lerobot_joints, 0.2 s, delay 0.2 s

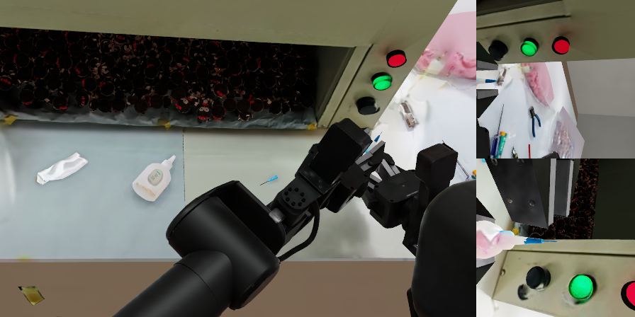R joints 6 -22 16 -93 -16 8 6, 479 -171 53, 85 37 -37, 40 -92 0, 35. L joints -17 13 -52 -89 17 9 1, 456 -148 140, 65 -73 -21, -75 -67 0, 21. Camera 2 204 872, 49 -19 -85, -7 -98 18
{"right_j1.pos": 5.9, "right_j2.pos": -22.3, "right_j3.pos": 16.4, "right_j4.pos": -93.3, "right_j5.pos": -16.5, "right_j6.pos": 8.2, "right_j7.pos": 6.5, "right_grip.pos": 32, "left_j1.pos": -16.9, "left_j2.pos": 12.7, "left_j3.pos": -51.7, "left_j4.pos": -89.0, "left_j5.pos": 17.4, "left_j6.pos": 9.3, "left_j7.pos": 1.3, "left_grip.pos": 20}

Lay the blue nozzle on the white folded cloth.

{"right_j1.pos": 5.8, "right_j2.pos": -22.3, "right_j3.pos": 16.5, "right_j4.pos": -93.3, "right_j5.pos": -16.5, "right_j6.pos": 8.2, "right_j7.pos": 6.5, "right_grip.pos": 0, "left_j1.pos": -19.5, "left_j2.pos": 9.3, "left_j3.pos": -52.3, "left_j4.pos": -83.8, "left_j5.pos": 17.0, "left_j6.pos": 8.8, "left_j7.pos": 1.2, "left_grip.pos": 14}
